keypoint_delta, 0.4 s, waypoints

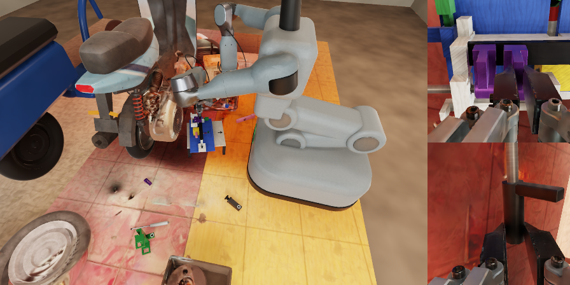R -126 953 1147, -76 65 -2, -64 -76 -5, 15. L -88 930 995, 0 100 -1, 9 -1 -100, 7. Camera 1126, 0 76 65, 100 0 0

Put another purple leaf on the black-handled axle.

R500500500490489499509512501 L500504502499499506500499492
